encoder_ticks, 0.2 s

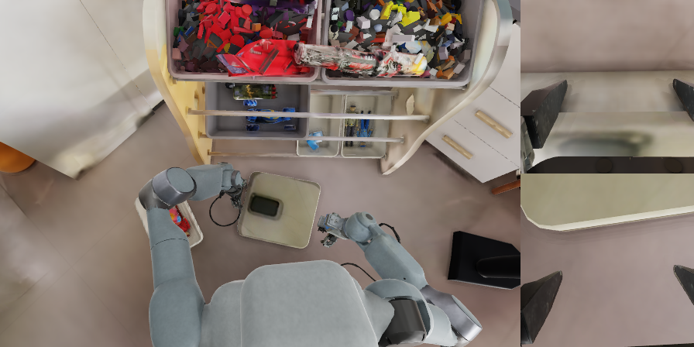R joints -80 48 8 104 -20 -40 -49, 247 -231 90, 10 21 -97, 91 -42 0, 93. L joints -8 -77 115 -58 133 -3 -27, 429 93 28, -7 -20 -98, 95 -31 0, 86. Camera 102 48 1452, 29 -3 -96, -9 -100 0
1133,2593,2142,3233,1823,1597,1495,93,1953,1167,3353,1393,3560,2018,1744,86

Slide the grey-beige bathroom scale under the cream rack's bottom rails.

1117,2604,2170,3233,1812,1599,1487,92,1964,1153,3301,1419,3601,2014,1705,87
